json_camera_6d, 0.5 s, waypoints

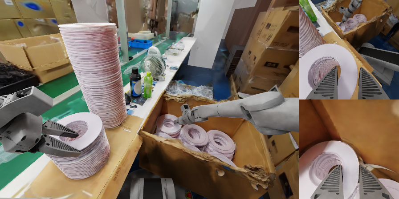R 230 184 983, -14 32 94, 98 -9 18, 51. L -244 144 395, 39 54 75, 52 54 -66, 65. Base. Camera 543, 2 -81 -59
{"right": {"position": [0.230, 0.184, 0.983], "rotation": [-0.138, -0.944, 0.299, 0.980, -0.087, 0.178], "gripper": 0.051}, "left": {"position": [-0.244, 0.144, 0.395], "rotation": [0.760, -0.646, 0.070, 0.522, 0.543, -0.658], "gripper": 0.065}, "base": [0.000, 0.000, 0.000]}

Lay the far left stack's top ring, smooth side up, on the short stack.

{"right": {"position": [0.237, 0.153, 0.894], "rotation": [-0.028, -0.919, 0.393, 0.961, 0.084, 0.265], "gripper": 0.040}, "left": {"position": [-0.243, 0.100, 0.370], "rotation": [0.729, -0.684, 0.027, 0.548, 0.560, -0.621], "gripper": 0.066}, "base": [0.000, 0.000, 0.000]}
